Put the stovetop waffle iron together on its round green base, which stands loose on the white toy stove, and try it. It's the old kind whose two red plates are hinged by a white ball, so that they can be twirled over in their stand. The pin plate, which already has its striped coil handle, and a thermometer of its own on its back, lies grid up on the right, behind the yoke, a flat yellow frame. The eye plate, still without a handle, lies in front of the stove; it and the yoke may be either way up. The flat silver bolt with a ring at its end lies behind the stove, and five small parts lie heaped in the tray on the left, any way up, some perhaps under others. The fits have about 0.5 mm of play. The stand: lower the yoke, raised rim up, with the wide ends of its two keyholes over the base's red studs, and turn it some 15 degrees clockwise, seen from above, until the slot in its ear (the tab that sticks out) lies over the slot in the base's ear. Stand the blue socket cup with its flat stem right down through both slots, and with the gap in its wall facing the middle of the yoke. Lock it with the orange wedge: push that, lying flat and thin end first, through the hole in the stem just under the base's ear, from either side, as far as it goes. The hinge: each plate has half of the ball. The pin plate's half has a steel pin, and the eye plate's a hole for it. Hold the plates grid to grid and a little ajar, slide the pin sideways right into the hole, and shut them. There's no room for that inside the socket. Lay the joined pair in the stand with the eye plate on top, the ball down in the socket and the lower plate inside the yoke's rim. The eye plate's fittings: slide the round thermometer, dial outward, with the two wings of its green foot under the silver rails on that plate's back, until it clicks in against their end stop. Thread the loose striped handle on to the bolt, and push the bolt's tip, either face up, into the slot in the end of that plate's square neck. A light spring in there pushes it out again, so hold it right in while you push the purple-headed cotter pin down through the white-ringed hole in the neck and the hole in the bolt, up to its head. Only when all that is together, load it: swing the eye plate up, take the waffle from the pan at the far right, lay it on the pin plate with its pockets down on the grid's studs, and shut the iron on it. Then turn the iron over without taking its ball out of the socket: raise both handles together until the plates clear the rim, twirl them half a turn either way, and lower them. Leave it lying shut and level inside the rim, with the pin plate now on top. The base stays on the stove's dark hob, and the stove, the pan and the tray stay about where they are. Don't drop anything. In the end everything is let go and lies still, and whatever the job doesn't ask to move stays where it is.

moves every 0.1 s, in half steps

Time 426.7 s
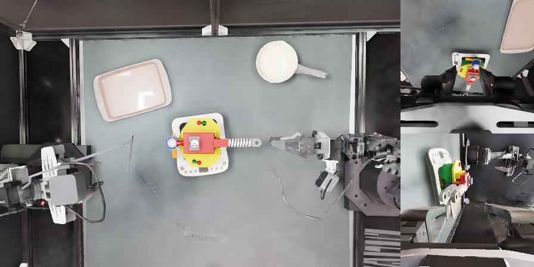C594 R532658239401515498515599501054 L437637223551586509483500599036

hold
hold
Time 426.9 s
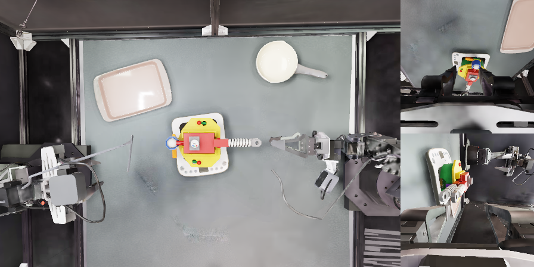C594 R532658239401515498515599501054 L437637223551586509483500599036

done
